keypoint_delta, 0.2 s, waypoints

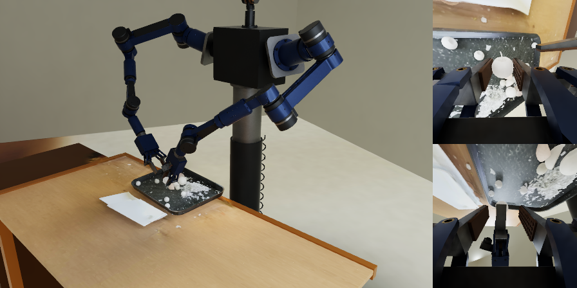R -253 704 1586, 50 69 -52, 71 2 71, 49. L -223 736 1543, -38 83 40, -50 -55 67, 31. Base. Camera 846, 0 34 94, 100 0 0

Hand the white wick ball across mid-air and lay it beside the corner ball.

R500500498498499498504499504 L500501499504503497497496505 B500500500
